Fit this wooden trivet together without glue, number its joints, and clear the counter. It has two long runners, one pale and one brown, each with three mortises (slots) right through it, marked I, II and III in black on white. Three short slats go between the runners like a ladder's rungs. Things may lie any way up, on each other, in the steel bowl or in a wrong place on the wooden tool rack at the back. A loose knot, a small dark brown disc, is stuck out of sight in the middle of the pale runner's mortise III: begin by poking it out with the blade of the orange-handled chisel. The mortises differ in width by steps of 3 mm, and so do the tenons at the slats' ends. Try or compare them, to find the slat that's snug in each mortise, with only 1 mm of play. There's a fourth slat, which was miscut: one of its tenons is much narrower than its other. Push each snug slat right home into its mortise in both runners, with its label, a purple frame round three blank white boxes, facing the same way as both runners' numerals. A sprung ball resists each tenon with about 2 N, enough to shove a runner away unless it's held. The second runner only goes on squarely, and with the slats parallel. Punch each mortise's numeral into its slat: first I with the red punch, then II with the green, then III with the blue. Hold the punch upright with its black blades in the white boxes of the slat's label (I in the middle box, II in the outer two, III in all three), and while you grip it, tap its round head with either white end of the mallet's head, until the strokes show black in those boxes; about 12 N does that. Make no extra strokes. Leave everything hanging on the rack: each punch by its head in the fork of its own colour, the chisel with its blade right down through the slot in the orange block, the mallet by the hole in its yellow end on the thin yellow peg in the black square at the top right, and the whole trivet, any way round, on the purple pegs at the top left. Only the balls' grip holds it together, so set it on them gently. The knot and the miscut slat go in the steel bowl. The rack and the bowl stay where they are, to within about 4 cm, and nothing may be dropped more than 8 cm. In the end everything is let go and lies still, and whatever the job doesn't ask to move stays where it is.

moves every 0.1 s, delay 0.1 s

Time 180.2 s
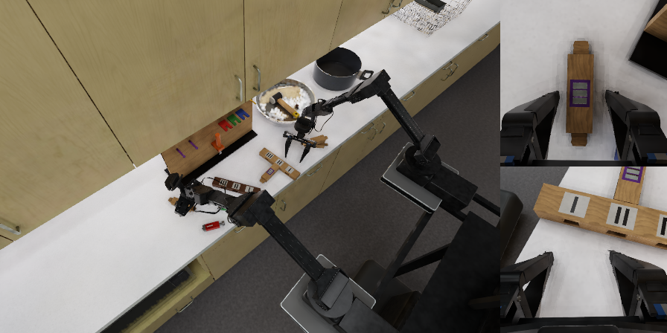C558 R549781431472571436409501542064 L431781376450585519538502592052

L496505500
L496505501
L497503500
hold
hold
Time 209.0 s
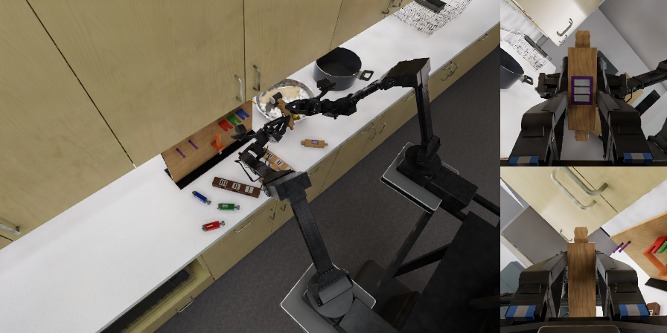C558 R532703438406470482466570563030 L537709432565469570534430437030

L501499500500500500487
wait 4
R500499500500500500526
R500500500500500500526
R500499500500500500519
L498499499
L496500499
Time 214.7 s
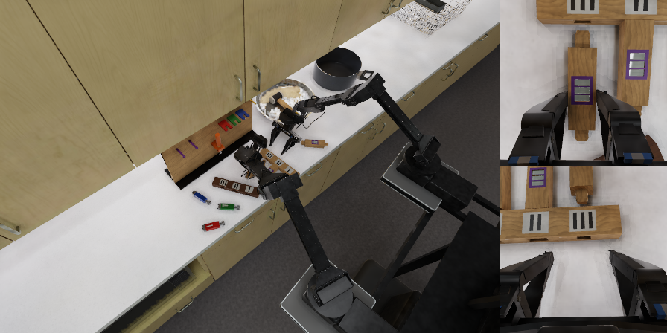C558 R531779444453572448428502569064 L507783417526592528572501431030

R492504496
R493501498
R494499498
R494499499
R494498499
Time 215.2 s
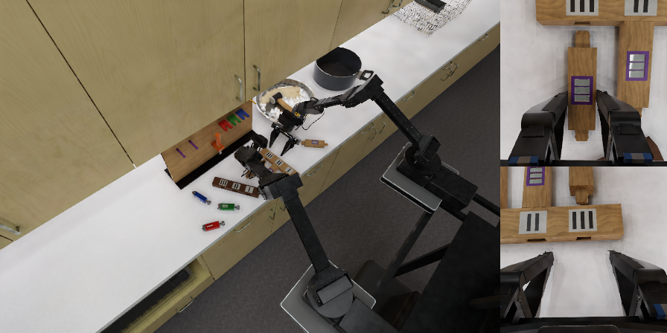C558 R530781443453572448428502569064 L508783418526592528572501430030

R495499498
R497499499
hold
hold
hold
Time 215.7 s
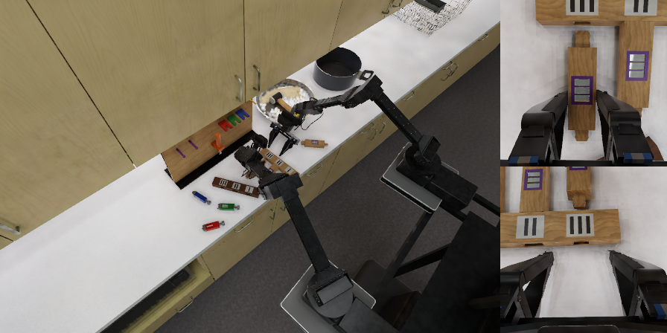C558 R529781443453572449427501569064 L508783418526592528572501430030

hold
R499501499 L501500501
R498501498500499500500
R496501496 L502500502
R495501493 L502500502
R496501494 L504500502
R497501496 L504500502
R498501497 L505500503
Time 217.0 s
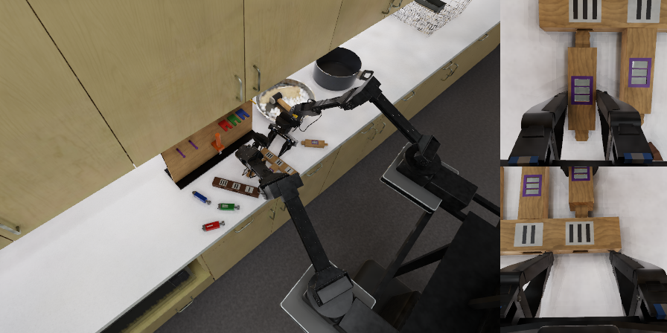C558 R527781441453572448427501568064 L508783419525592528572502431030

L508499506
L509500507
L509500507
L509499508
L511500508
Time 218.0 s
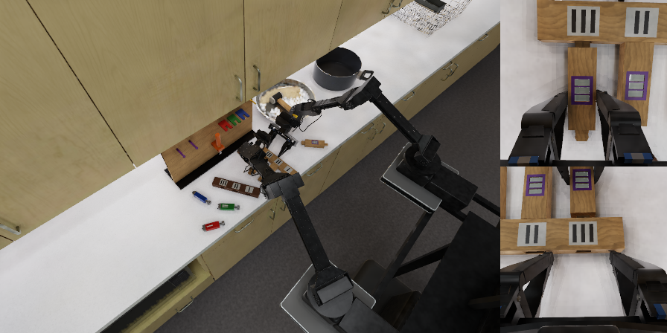C558 R527781441453572449427501569065 L510783422525593528572501431030

R499500498 L514499507
R499500498 L514499506
R499500498 L514500506
L514500506
L514500506
L513499506
L513499506
L513499506
L513500506
L511499504
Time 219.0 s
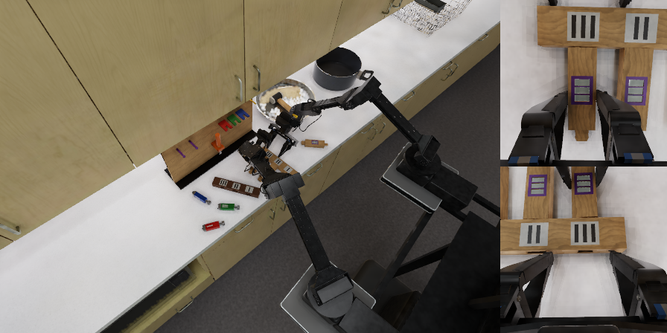C558 R527781441453572448427501568065 L511783423525593528573501431030

L509499503
L509499503
L510499504500501500514
L509499503500501500513
L508499503500501500510
R500500503 L494500497
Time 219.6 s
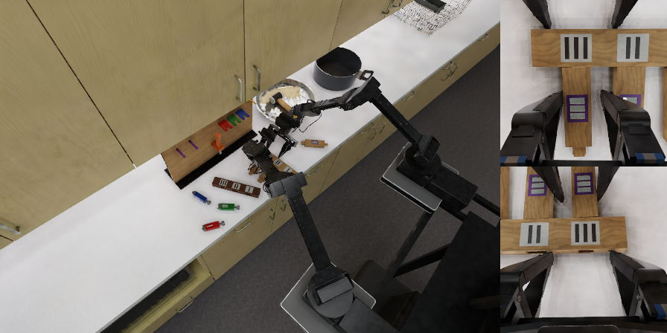C558 R527781440454572448426502567065 L516783426526592528571502430041

R501499507 L487500495
R501499507 L488500495
R501499507 L489501495
R502499505 L490501495
R502499505 L494501497
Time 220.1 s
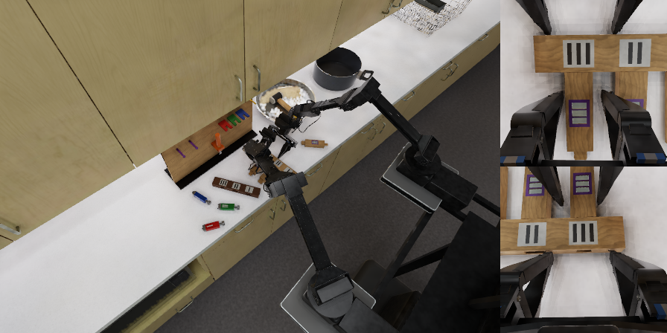C558 R526781439454572448426502567065 L515783425526592528572502430042

R502499504
R502499504
R502500503
R501499502
hold
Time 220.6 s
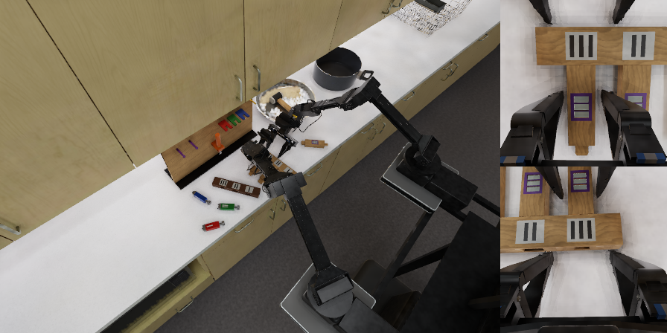C558 R527781440453572448427501568065 L514783425525593528572501431042

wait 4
R505500497499499500500 L499489503502500501500
R510499495 L498479506
R519497487 L498470506
R524496481 L498465506503500501500
R527496477 L499467504
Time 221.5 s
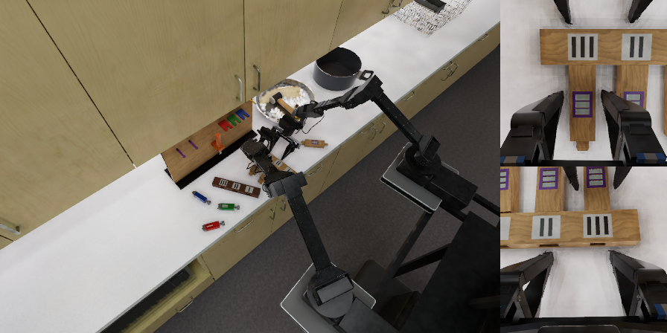C558 R532782437454571447426502567065 L514779425525593528572502431042

R527497475 L500470503
R528498473 L500469502
R530498472 L500466502
R526499474 L503462499503501501506
R521499477 L507460495503501502506
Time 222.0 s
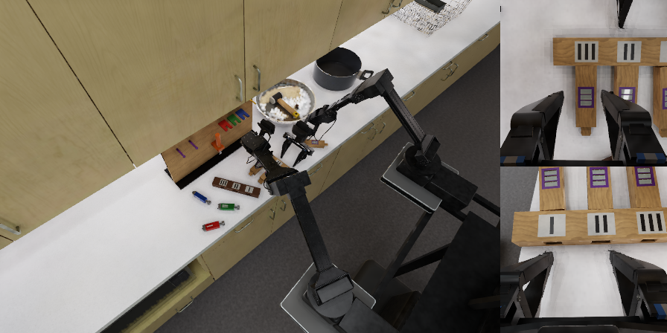C558 R545780426453571448427501568065 L514767425524592530572503431044

R512500484 L515467487503500501500
R505500490 L522475480
R502501493 L528489475
R501501495 L530498472499501500500
R501501495 L530507471
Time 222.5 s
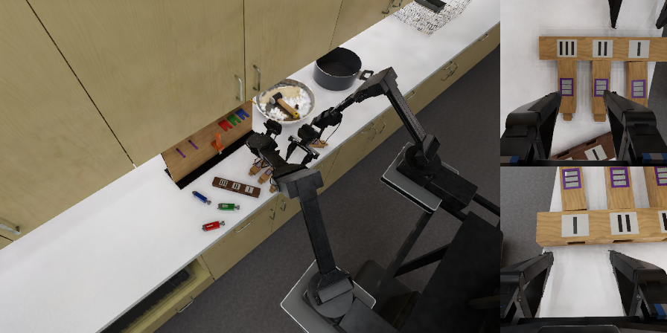C558 R548780423452571448427501568065 L521761416523592531573504432047

R501502495 L529511471498501500500
R500501495 L520507481
R501501497 L517508484
L516510483499501499500
L516511482
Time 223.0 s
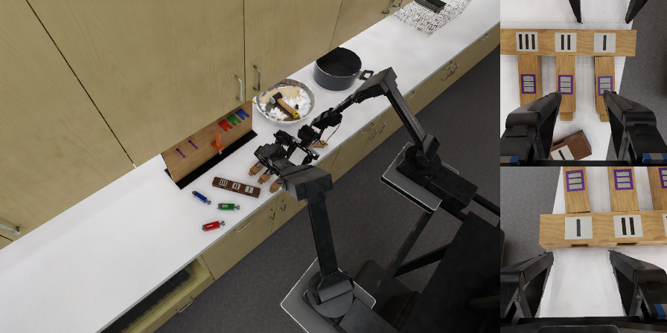C558 R548780422453571447426502568065 L529766406524593529573502432047

L514507487
L511507491
L509508493499501500500
L508509494
L508510494
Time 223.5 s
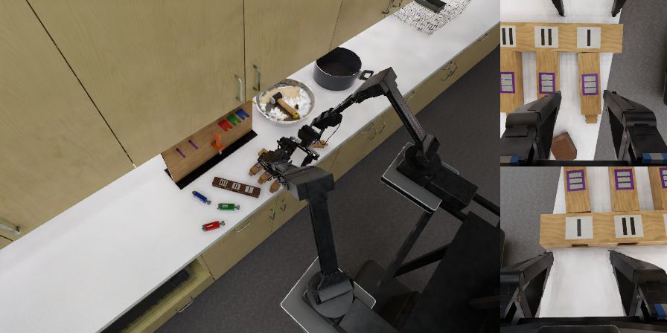C558 R548780422453571447426502568065 L531769403524593528573502432047

L508511493
L508513492
L508514491497501499500
L507513493498501499500
L506512496
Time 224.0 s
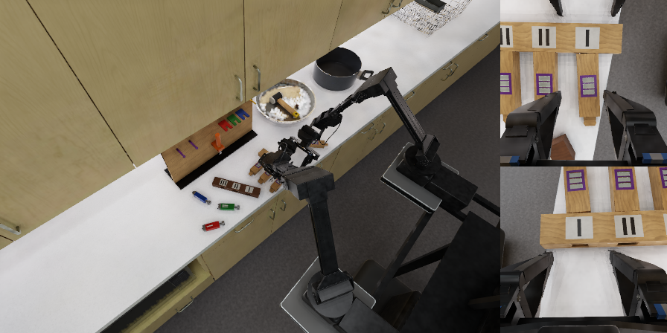C558 R548780422453571447426502568065 L532771403524593529574502432047

L505510496
L505508496
L505507497
L505507497
L505507497
L505507497
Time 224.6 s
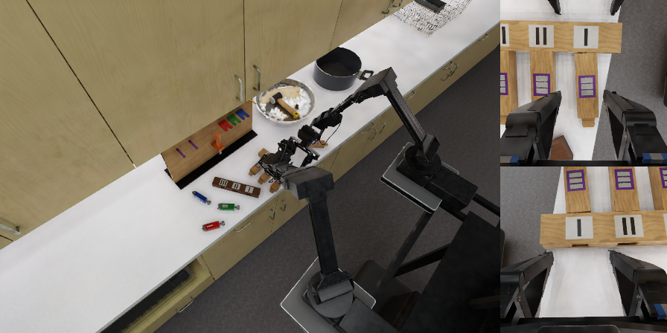C558 R548780422453571447426502568065 L532772402524593528574502433047

L503505498
L502503498
hold
hold
hold
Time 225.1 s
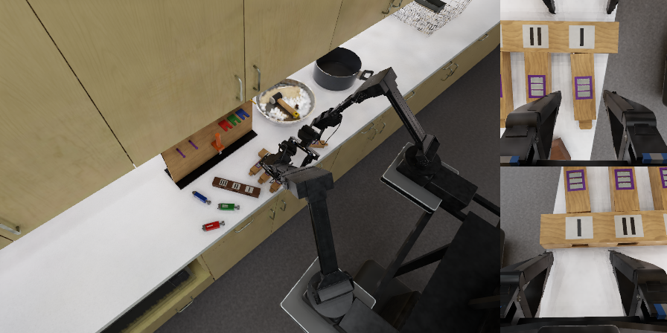C558 R548780422453571447426502568065 L533773402525593528573501432047

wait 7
L501507497
L502515496499500500500
L502519496
L502518497
L502513499499500500500
L502511500
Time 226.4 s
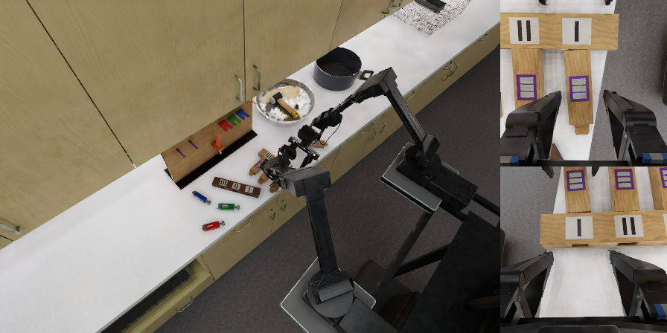C558 R548780422453571447426502568065 L534779400525593526573500432047

L502509502
L501508504
L499504505
L498502506
L497501508502501501500
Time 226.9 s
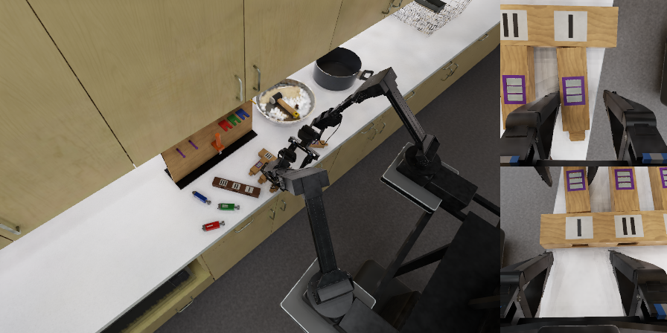C558 R548780422453571447426502568065 L534784400525594525573499432048

L497499509503501501500
L496496510503500501500
L497496508
L497497506
L498498505
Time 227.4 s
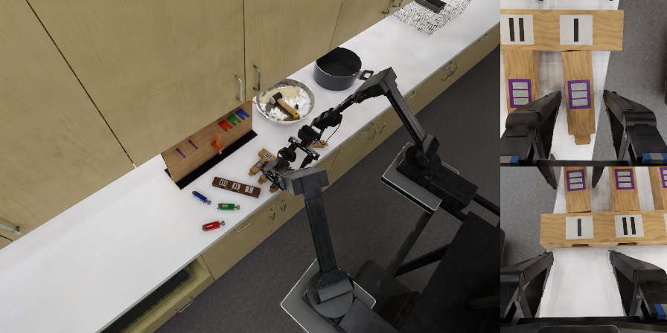C558 R548780422453571447426502568065 L534784401524593526573500431048

L499498505
L498498505501500500468
L498498505501500500468
L498498503501500500480
L498498502501500500486
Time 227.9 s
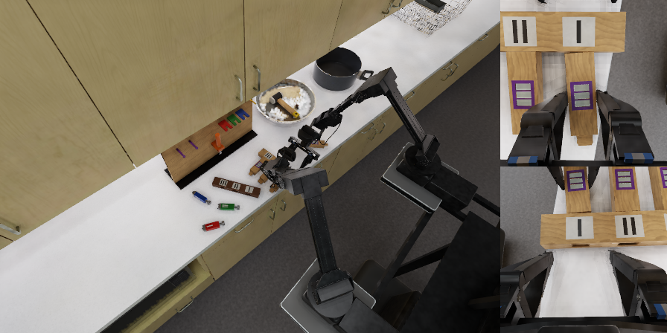C558 R548780422453571447426502568065 L534784402524593527573501431030

L499499502501500500486
L499499501500500500486
hold
hold
hold
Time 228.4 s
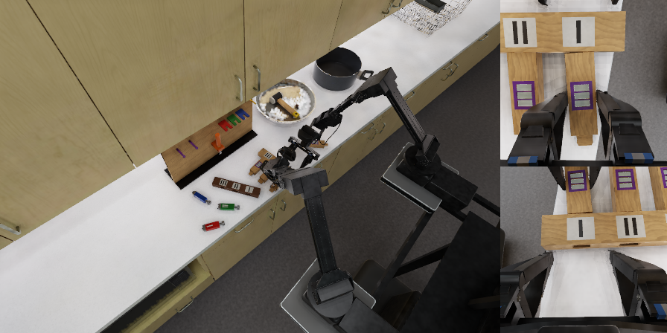C558 R548780422453571447426502568065 L534783402525593527572501431030

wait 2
R498500497 L501500501
R497501495 L502499502
R496502494501499500500 L502500503
R495502493 L503501503
R497502494 L505501504
R498502495 L507500504
R498501495 L507500504
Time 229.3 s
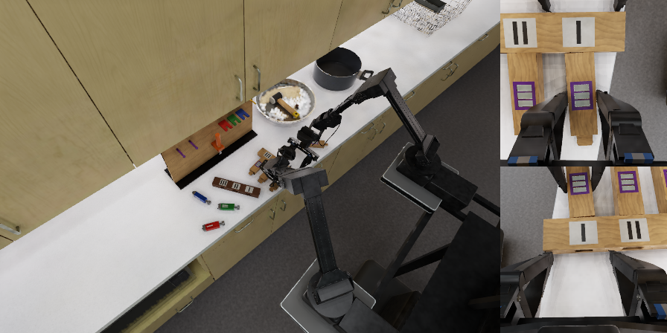C558 R548781421453572448426501568065 L533783403524593527573501432030

R498501495 L507500505
R498501496 L507499504
R498500495 L507499504
R498500495 L507499504
R498501495 L507499504
R498500495 L506499504
R498500495 L507498504
R498500495 L508499504
R498500495 L508499504
R498500495 L507499504
R498500495 L507499504
R498500495 L507499504501502500490
R498500496 L508499505501503500490
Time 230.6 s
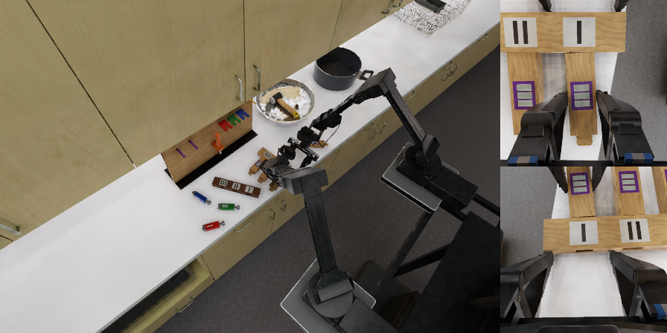C558 R548781421453572448426501568065 L533783404524593527573501432030

R499500495 L507499505501504500490
R499500495 L507499506501505500490
R498500495 L508499505501505500490
R498499496 L508499505501505500490
R498499496 L508499505501504500490
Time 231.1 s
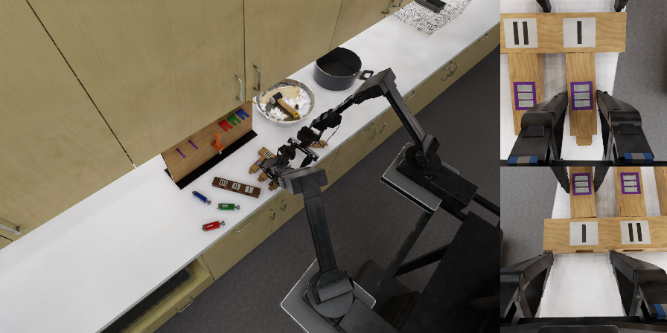C558 R548781421453572448426501568065 L533783404525593526571501429030

R498500495 L508498505501503499490
R498500495 L508499504
R499500495 L508499504
R498500495 L509499503
R498500495 L508499504
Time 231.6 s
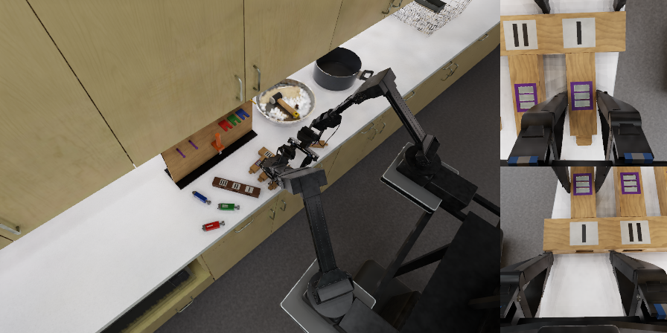C558 R548781421453572448426501568065 L533783404525593526569501428030

R499500495 L508499504
R498500495 L509499503
R498499496 L508499504
R498500495 L508499504
R498500495 L508499504501501500517
R498500495 L508498503501501500517
R498499496 L508499503501502500512
hold
R500499503 L493501496
